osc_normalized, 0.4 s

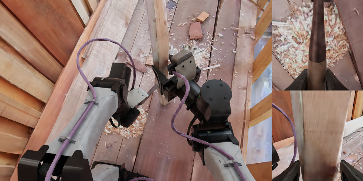R 327 60 265, 66 75 -5, 75 -66 -2, 50. L 201 166 76, 0 0 -100, -43 -90 0, 20. Camera 55 1 723, 36 22 -91, 27 -96 -13

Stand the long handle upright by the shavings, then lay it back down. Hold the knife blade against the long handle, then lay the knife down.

[0.002, 0.001, 0.001, 0.003, -0.007, 0.002, 0.83, -0.037, -0.074, 0.002, 0.000, 0.000, 0.000, 1.00]
